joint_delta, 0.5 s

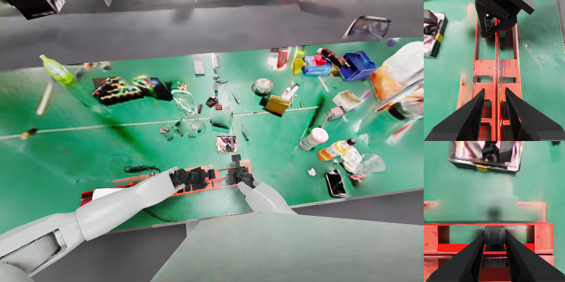R joints 22 -20 29 109 -47 -44 -46, 328 -104 23, 42 1 -91, 2 -100 0, 35. L joints 25 51 -80 -106 14 24 24, 304 54 41, 1 -57 -82, -100 -2 0, 38. Torso joints -274. Base. Head -8 66. Camera 168 50 848, 40 -6 -91, -14 -99 0

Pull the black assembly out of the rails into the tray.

R509506486548483461469465 L499498499501500502500501 B500500500
